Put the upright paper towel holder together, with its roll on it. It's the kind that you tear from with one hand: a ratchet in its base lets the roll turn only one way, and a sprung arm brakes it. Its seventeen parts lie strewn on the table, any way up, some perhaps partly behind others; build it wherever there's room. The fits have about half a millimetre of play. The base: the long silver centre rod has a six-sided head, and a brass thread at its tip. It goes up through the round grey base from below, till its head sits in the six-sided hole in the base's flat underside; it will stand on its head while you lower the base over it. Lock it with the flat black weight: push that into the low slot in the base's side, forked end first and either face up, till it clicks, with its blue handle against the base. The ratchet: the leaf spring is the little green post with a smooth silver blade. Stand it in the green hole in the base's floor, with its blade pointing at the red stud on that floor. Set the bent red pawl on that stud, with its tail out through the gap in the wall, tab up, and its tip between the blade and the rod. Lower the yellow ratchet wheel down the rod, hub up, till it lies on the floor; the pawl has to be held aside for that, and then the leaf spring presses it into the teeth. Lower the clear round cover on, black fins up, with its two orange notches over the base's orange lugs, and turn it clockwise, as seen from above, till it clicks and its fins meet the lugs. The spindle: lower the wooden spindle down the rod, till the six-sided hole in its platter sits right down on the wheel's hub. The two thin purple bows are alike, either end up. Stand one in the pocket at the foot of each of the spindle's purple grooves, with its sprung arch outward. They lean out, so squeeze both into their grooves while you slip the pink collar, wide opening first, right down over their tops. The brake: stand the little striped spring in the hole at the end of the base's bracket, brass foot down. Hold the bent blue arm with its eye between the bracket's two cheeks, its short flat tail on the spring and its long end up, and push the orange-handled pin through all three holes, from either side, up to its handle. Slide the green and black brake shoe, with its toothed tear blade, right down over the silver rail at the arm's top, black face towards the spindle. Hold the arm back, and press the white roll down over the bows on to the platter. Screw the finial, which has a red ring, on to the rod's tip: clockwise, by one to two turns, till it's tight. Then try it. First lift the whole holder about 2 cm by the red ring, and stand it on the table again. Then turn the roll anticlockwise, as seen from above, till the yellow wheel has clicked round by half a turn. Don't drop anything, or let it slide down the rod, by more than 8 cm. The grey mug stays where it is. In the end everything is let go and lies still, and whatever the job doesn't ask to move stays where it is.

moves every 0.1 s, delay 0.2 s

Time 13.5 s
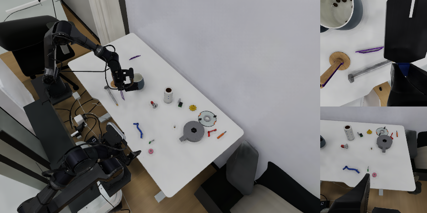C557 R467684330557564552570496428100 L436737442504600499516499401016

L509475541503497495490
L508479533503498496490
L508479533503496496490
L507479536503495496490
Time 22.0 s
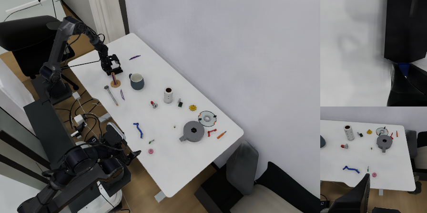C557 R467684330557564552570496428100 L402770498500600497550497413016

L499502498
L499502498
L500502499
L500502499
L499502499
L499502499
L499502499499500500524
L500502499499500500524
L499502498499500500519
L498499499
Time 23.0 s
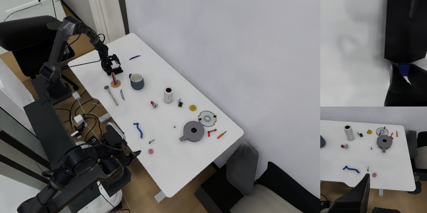C557 R467684330557564552570496428100 L403770498500600497550497414036

L498500498
L498500498
L498500498
L498499499
L498500499
L498500498
L498500498
L498500498
L498500498
L498499499
L498499499
R510497509500500501460 L498493499
R520493517499501502460 L499487499
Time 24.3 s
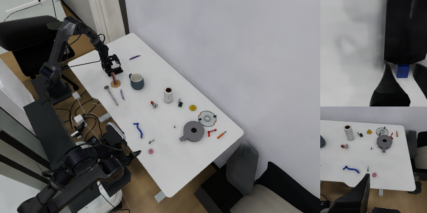C557 R467684330557564552570496428100 L403770498501600497550497414038

R536491530499501503460 L502474498
R546490539499502503480 L505462497499501499500
R554495544500502502492 L514452492496504496516
R557500545500503501500 L521448486493506494516
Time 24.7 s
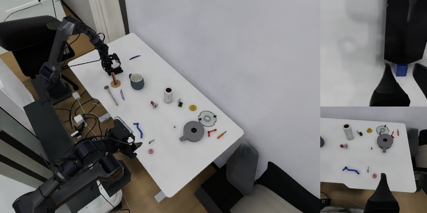C557 R475684338553569549570497428046 L404765499502600498550497414038

R558509543500503501500 L533445479491510490509
R556515543501503502500 L543443476491512487500
R553524539501503502500 L547442473491514483500
R552530536501503501500 L547441470491515482500
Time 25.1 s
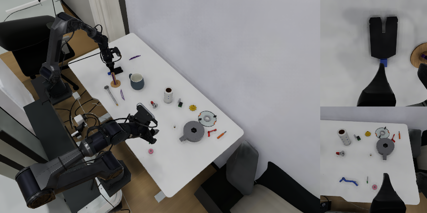C557 R492688351551573545568498426046 L413750496511599491543487411054

R549537532500503501500 L545440468491516481500
R546542529499503501500 L544439467492516480500
R542548525499503501500 L541437466493517479500
R539552522500503501500 L539436465493518478500
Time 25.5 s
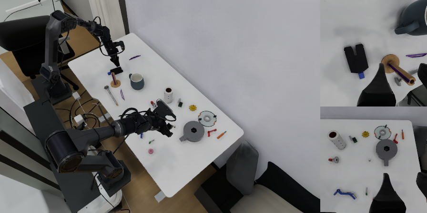C557 R507702362548577541566499425046 L428733489529594480526473407054

R533556517500503501500 L537435463494518477500
R530559513500503501500 L534434462495519477500
R524561509499503500500 L532435458494519475500
R520563505499503500500 L530437454494520474500
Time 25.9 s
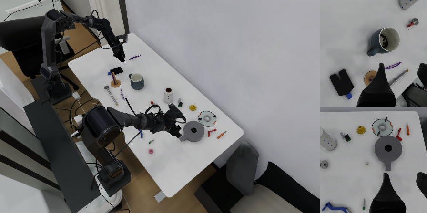C557 R516723368546581538563500423046 L441716480546583469502464407054

R515563501499503500500 L525446456494518476500
R512563498499503500500 L521454459494516479500
R508553496500503500500 L512468472496511486500
R506544495 L505479482497507492500
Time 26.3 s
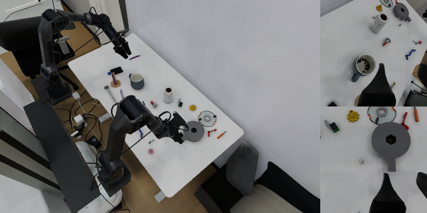C557 R520746368544583534561500421046 L450701469559568456477462410054

R505524498 L500486489499505496500
R506510500 L499488491499504498500
R505500502 L498489491499503498500
R505498502 L498490491499503499500
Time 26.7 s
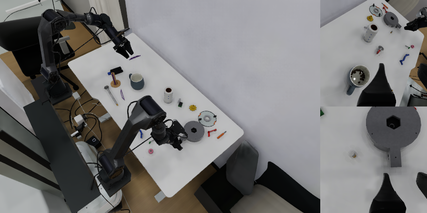C557 R520757366544584532560499420046 L452698467561564453472462412054

R504498501 L498492492
R504498501 L499495494
R503499501 L499498497
hold
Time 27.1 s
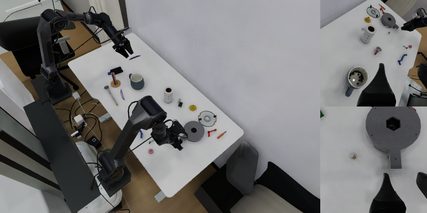C557 R521757367545583533560500420046 L452695465561563451469462413054

hold
hold
hold
R505504503
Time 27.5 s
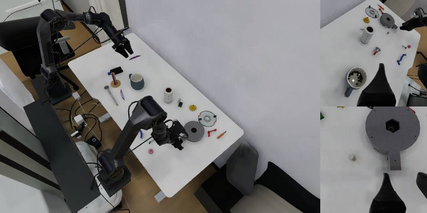C557 R521757367545583533560500420046 L451695465561563451469462413054

R510508507
R514513510499499500500
R514515510
R511514508
R507514505
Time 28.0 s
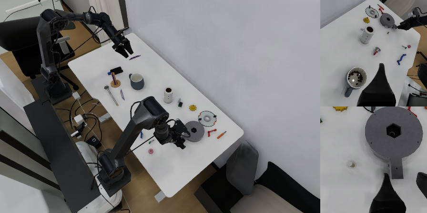C557 R526760370547582534560500420046 L451695465561563451469462413054

R505512503
R504511502
R503510501
R502508501
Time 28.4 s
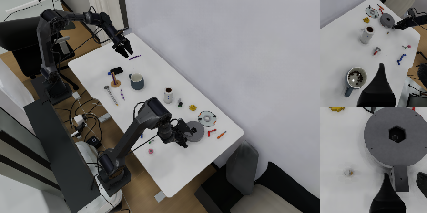C557 R529763372546582534559500420046 L451695465561563451469462413054

R501508501
R501508501
R501508501
R499506500
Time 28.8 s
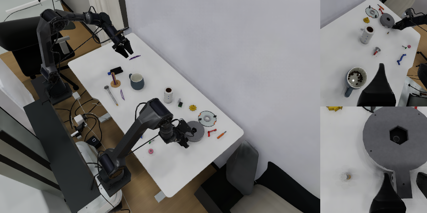C557 R530765373546582534559500419046 L451695465561563451469462413054

R498504499
R498503498
R498502499
R498502499
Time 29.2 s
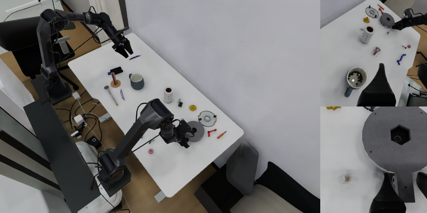C557 R531767374546582534559500419046 L451695465561563451469462413054

R498502499
R498501499
hold
R499500500500500500460
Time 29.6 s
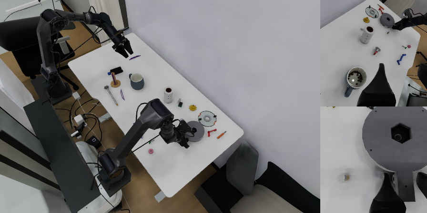C557 R530767373545583533560499420046 L451695465561563451469462413054

R499500500500500500460
R499500500500500500468
R499500500500500500478
R499500500500500500478
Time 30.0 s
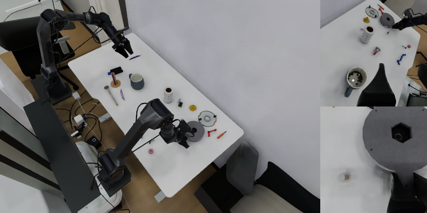C557 R530767373545583533560499420022 L451695465561563451469462413054

R499500500500500500478
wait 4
R500492500
R500484500
R500476499
R503470501
R507473505502500497490
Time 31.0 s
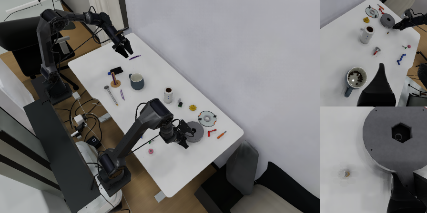C557 R528766372543585531560499420022 L451695465561563451469462413054

R509480505502501497490
R508487505502501497490
R507490504502501497490
R508490505503500497490
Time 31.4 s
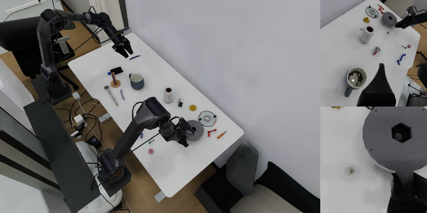C557 R528761372542585531560499420022 L451695465561563451469462413054

R508490505503500497490
R507491505502500497490
R506493504502500497490
R505495503
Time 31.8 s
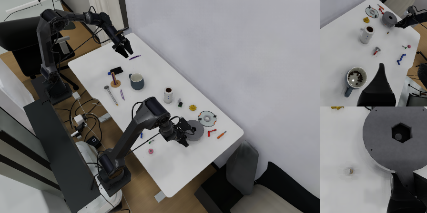C557 R529760372543585531560499420022 L451695465561563451469462413054

R504497502
R503498501
R502499501
hold
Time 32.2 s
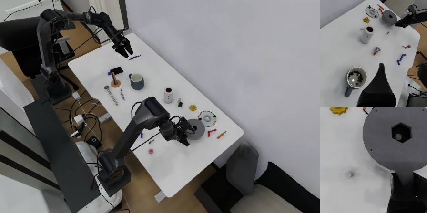C557 R530759373544583532560499420022 L451695465561563451469462413054

hold
R502494513500493496490 L505505497
R503488526501486492490 L509510493
R504479544502475485490 L509509493
R504472557502468480490 L506507496
R500466565502464477490 L504506499
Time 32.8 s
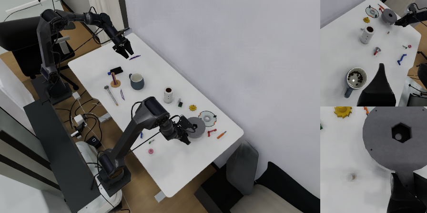C557 R531757378546580538568496426022 L453696463560563452469463413054

R496463567503463476490 L503505500
R490462566504464475490 L503505499
R485462564504465475490 L503505500
R479461562504465475490 L502504499
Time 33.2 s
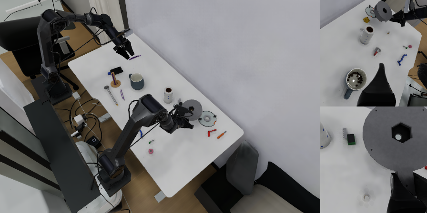C557 R531747398545567559588479457022 L453697463560563452469463413054

R475460561505466475490 L501502499
R470459558506466474490
R466458556507467474490
R460458553508467474490
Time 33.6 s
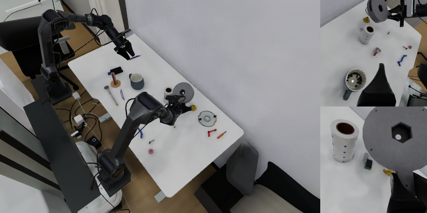C557 R525736417534553578589456491022 L454697463561563451469462413054

R456458550509467474490
R452458545509467474490
R449459542510468474490
R445461537511468475490
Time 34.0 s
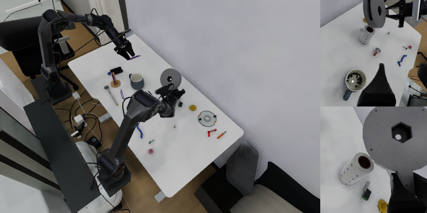C557 R512724433515539591572432517022 L454697463561563451469462413054

R443462533511469475490
R448468525510473479490
R455473519509477482490
R472483511506486490490
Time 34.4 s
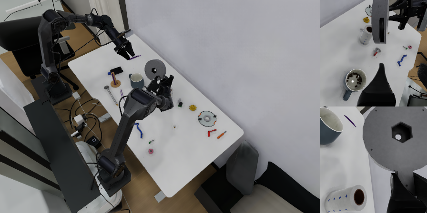C557 R495713444491527596542414529022 L454697463561563451469462413054

R486490506503493496490
R496494503
R499496502
R499496502
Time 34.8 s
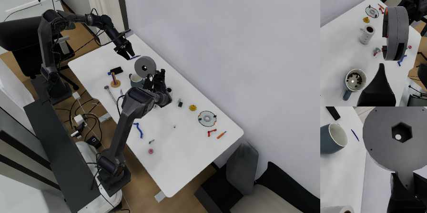C557 R488709446481524595530409529022 L454697463561563451469462413054

R499496502
R500496502
R500497502
hold
hold
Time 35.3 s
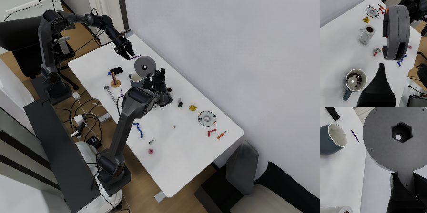C557 R488708447481524595530409529022 L454697463561563451469462413054

hold
hold
L507503496
L514505493499500500500
L513504494
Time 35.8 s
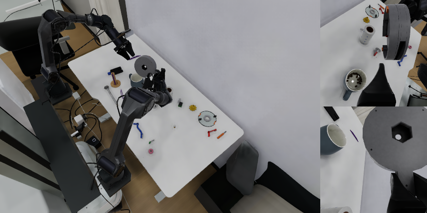C557 R488708447481524595531409529022 L454698463560563451469462413054

L514504495
L514503497
L514503497
L513502497500498499500
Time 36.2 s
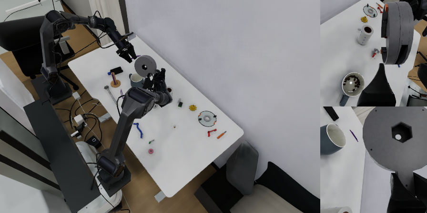C557 R489708447481524595531409529022 L457700459559563450468461414054

L511501498
L510501499
L509502499
L509502499
